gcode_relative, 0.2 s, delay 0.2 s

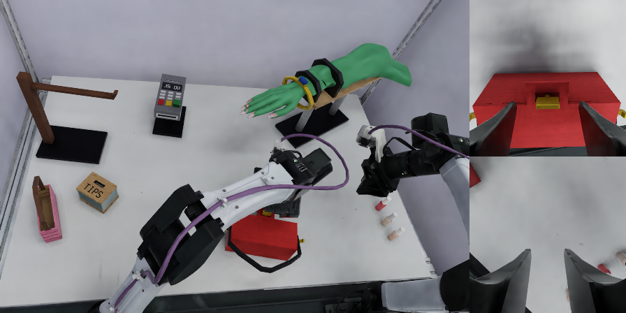R 274 -298 192, 35 44 -83, 77 -64 -1, 35. L 252 -69 109, 40 -11 -91, -21 -98 2, 67. Camera -118 200 859, 56 -21 -80, -11 -98 18

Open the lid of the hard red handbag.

T1 G91 G1 X0.0 Y0.0 Z0.0 A0.0 B0.0 C0.0 S34.7
T2 G91 G1 X0.0 Y0.4 Z-0.1 A0.0 B0.0 C0.0 S67.7
